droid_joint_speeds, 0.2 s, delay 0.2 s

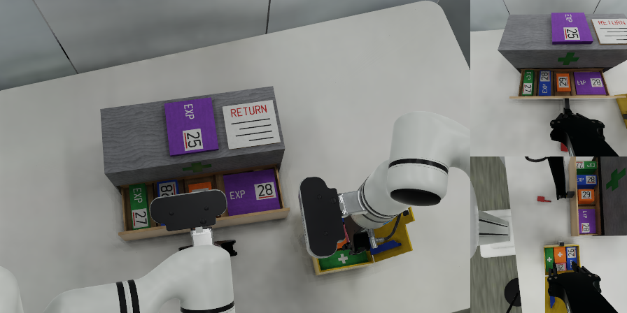R joints 52 82 -138 -96 69 80 -22, 287 -173 87, 0 2 -100, 100 -6 0, 45. L joints -62 -107 155 89 -37 -75 268, 319 49 38, 33 -2 -94, -7 -100 0, 0. Camera 164 37 900, 33 -7 -94, -22 -98 0

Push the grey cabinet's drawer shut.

[0.00, 0.00, 0.00, 0.00, 0.00, 0.00, 0.00, 0.27, -0.07, 0.00, -0.06, -0.25, -0.13, 0.14, 0.20, 1.00]
